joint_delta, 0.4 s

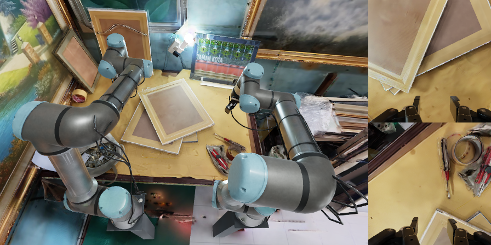R joints 79 -100 116 -115 -84 -59, 465 -230 232, 17 8 -98, -74 66 -7, 48. L joints 79 -76 89 -111 -86 -59, 635 335 240, 13 5 -99, -74 67 -7, 48. Camera -198 49 1053, 57 -3 -82, -2 -100 2

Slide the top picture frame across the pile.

R591682488412449372500 L528736313526448306499
